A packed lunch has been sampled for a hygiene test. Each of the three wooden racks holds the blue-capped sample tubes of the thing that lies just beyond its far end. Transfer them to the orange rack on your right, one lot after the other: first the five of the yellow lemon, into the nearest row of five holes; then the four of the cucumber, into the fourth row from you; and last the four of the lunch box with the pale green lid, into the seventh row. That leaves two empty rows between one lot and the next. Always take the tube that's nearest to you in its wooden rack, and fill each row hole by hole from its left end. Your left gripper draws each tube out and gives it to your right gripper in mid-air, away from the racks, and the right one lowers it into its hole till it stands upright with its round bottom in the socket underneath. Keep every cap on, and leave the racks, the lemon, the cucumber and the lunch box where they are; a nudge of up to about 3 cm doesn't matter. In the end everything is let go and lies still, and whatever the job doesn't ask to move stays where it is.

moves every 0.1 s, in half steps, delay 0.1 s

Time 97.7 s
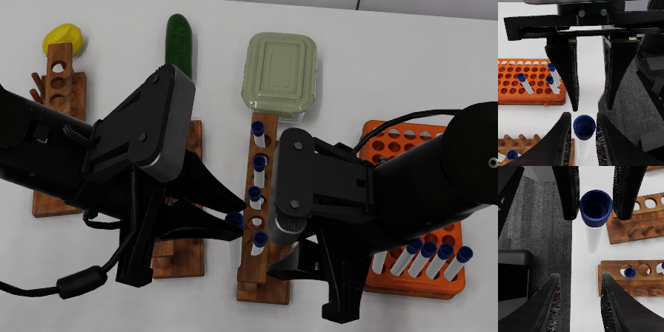C561 R506621298444583501510505599024 L499611301579561493491501400014

R497492510 L503496494
R499494508 L503496494
R499496506 L502498496
hold
hold
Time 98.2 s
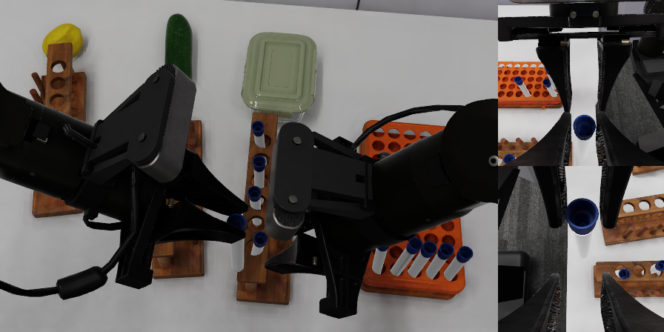C561 R506620300444583503511504599024 L499611300580560492490500401014

hold
hold
R492498501502496500500
R482496504504492500500
R474498504504492500500
R470500503
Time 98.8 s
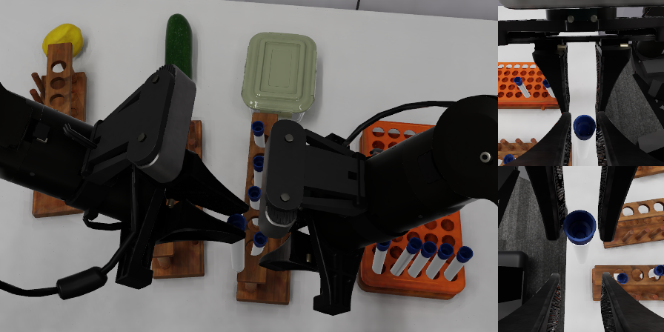C561 R504620300444583503509503600024 L499611300580560492490500401014

R470500503
R472500503
R478500502
R486500501
R494500501500500502482
